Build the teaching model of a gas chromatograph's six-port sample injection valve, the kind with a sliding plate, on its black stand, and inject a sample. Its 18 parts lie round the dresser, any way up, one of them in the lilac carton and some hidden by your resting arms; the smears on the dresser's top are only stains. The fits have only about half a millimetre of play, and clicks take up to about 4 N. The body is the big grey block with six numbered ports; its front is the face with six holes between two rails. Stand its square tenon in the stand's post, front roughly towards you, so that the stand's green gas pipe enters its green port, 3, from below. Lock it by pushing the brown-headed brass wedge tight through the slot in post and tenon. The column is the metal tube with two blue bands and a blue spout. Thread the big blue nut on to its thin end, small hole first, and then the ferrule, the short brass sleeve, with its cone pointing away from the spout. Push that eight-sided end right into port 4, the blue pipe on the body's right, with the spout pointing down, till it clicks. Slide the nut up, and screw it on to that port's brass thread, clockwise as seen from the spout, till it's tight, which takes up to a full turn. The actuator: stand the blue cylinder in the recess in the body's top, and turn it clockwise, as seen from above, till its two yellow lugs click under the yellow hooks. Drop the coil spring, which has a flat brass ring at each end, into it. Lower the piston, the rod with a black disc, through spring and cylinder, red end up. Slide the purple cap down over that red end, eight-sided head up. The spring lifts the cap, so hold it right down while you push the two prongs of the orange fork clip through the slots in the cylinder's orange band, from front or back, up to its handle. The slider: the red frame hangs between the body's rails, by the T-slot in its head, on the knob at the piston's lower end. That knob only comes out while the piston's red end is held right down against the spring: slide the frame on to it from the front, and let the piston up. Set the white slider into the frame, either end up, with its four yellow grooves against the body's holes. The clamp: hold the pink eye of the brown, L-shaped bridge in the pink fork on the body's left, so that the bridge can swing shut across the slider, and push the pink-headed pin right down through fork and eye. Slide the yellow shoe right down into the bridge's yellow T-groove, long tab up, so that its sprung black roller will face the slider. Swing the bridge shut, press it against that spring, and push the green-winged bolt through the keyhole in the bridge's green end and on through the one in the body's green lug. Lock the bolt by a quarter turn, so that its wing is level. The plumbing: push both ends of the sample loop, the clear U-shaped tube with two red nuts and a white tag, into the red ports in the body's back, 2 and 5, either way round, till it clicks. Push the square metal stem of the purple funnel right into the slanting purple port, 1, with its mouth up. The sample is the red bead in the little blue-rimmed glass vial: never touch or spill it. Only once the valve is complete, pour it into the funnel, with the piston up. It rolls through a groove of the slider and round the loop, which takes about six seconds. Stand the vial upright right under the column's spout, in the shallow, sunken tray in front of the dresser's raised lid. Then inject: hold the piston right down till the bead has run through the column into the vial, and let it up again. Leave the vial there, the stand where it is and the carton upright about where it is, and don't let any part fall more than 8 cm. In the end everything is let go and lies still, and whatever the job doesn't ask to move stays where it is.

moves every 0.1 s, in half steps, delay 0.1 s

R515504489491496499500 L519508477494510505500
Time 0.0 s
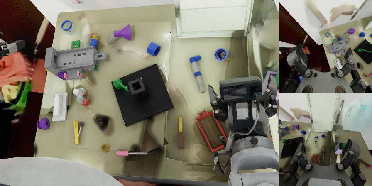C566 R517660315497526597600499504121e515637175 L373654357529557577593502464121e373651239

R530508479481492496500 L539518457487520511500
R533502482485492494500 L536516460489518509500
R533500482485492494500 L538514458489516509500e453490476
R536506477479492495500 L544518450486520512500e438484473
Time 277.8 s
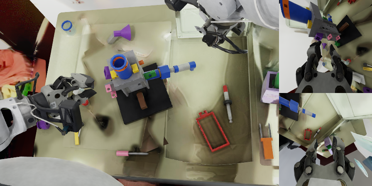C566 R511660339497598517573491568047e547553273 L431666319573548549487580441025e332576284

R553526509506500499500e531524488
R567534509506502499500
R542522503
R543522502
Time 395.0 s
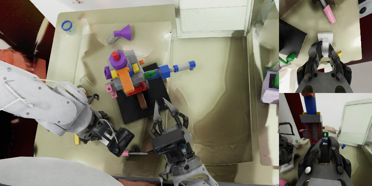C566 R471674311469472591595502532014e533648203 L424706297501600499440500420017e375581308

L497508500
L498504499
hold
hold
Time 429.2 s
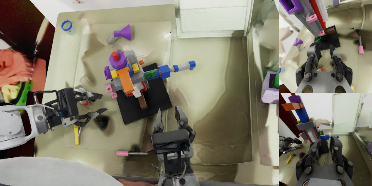C566 R478666302488498599598518512032e558634232 L431689314585541532520531407026e335595286

R541476480498510506500 L503504482494504508500
R541478480498510506500 L502506484496502509500
R554474477496512509500e523470448 L502510477493502513500e494496495
R563470474496514509500e528462441 L504508474492504511500e495494496
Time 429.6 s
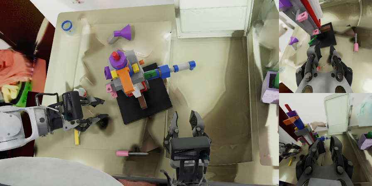C566 R488660298496499600597524504032e563629226 L431691310582549528516528405026e335593286

R547482480496510505500 L503504485495502506500
R547488482496512505500 L503504485496502509500
R562488483497516508500 L504508478493502513500
R570486482496516509500 L506508472491504513500
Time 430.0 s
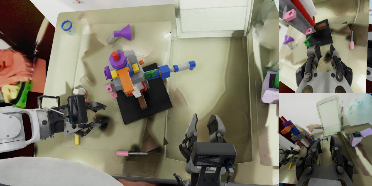C566 R499655294505501600595529495032e567622218 L432692307578557525513525404026e335592286

R549490486496510505500e515466469 L502506480494504508500
R549498491498510503500e511468471 L503504482494502508500
R565506488496516505500 L504510478493502513500
R574506489495516504500 L507508473493504513500
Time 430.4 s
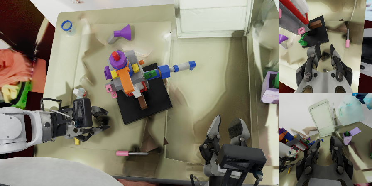C566 R510654292514504599593534485032e570615213 L432694303574564521509522403026e336591288

R549502494496510502500 L504504481494504508500
R550506496497510500500 L503506482494502508500
R564514497498514503500 L502510480493502513500
R573516498496516502500 L506508472491504513500
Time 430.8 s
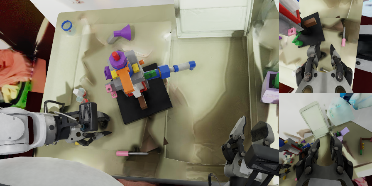C566 R522656290523507597590537476032e573609213 L433696299569570517506518402026e338590289

R550510499497510500500 L504504481494504508500e502502501
R550512496497510500500 L503504482496504509500e502504501
R565518495494514501500 L502508477493502513500
R574520497494516501500 L507508473492502511500
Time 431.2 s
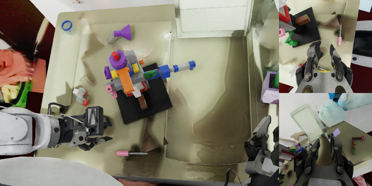C566 R534658290532510594586538467032e574604212 L433698295563577513503514401026e339590291

R550512496497510500500 L506504482495502506500
R545520496493510500500 L505504484494504508500
R558532495486514502500 L504508478492504511500
R567536496484514501500 L506508475493504513500
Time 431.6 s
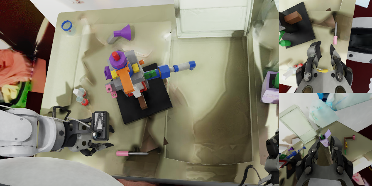C566 R546663289540516590582538457032e575599212 L433700291557581508501509400026e342591293

R543520499491508499500 L504504481496502509500
R531532498482506497500 L505506479493504510500
R532554493471508499500 L504512471490504517500
R524538498480506498500 L505508479493504513500
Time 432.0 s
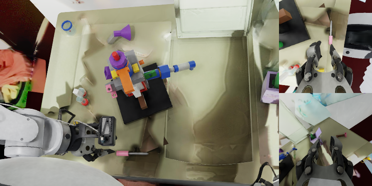C566 R554671288546528584578531446032e576596214 L433702286550587503498504400026e346591295

R514540498477504498500 L507504483494504508500
R506558495466504500500 L501506481493502510500
R505564494464504499500 L503504490498502506500
R504564495464502499500 L501502496
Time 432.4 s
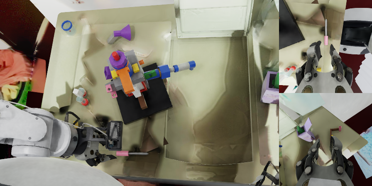C566 R557682287549545575577517439032e576597214 L434703283544590498497500400026e350592298

R504538498480502500500
R504530501484502501500
R504540495478502499500
R504540498478504499500
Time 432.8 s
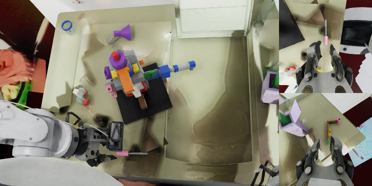C566 R558691285550558565577505436032e575600213 L434703283543590498496500400026e350592298

R502522501488502499500
R500516503491502499500
R501522498488502499500
R501522498489502502500e499510512
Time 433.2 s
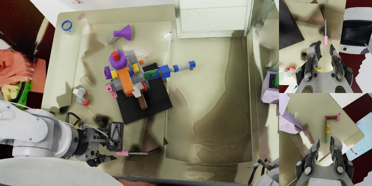C566 R558697285551564557576497435032e574604213 L434703283543590498496500400026e350592298

R501518498490500500500e501504513
R503512502491500499500
R502512501493500500500
R501514498493502500500
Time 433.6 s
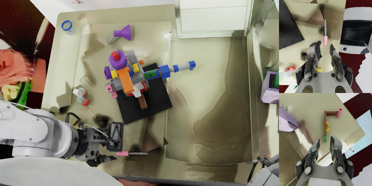C566 R558700284551568552576493435032e574606215 L434703283543590498496500400026e350592298

R501514498493502500500
R500508500
hold
hold
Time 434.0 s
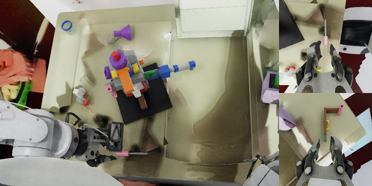C566 R558702284551570549575491435032e574607216 L434703283543590498496500400026e350592298

hold
R508512506 L504512501
R513518512 L510522500
R515518513 L513524502
R509510509 L510514503
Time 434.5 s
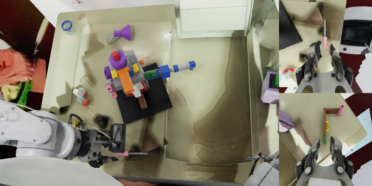C566 R560705285551570549575490435032e574608216 L435706282543590498496500400026e352594299

R505508506 L508510503
R504510508 L508512503
R507512507e501502516 L509514504
R507512507e503500517 L509514504
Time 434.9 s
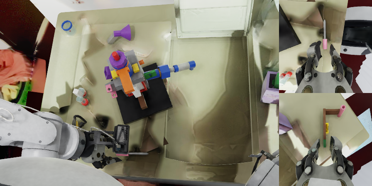C566 R561707287551570549575491435032e573609217 L437709282543590498496500400026e354596299

R509508511 L508512503
R507506510 L508510503
R502504504 L505506504
L500504503
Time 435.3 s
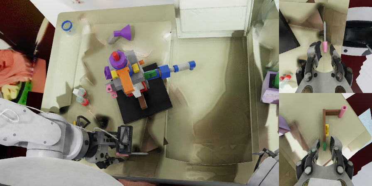C566 R563708288552570549575490435032e573609219 L438710282543590498496500400026e355598299

L498504503
L498504503
L498504503
L498504503
L498504503
L498504503
L498504503
L498504503
L498504503
L498504503
L498504503
R500500500498500499468 L498504503499500502474
R500500500498500499468 L498504503499500502474
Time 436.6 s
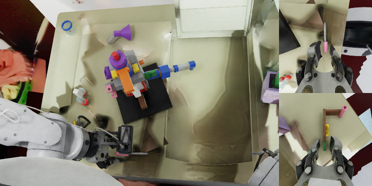C566 R563709288552570549575490435026e573609219 L439710282544590498496500400020e356598300

R500500500500500500481 L496504499499500502486
R500500500500500500493 L496504499499500502487
R500500500500500500493 L496504499499500502487
R500500500500500500493 L496504499499500502487
L496504499
L496504499
L496504499
L496504499
L496504499
L496504499
L496504499
L496504499
L496504499
L496504499
L496504499
L496504499
L496504499
R490474497502496501493 L494464498494494501490
R480446498503492502493 L492424497490490503490
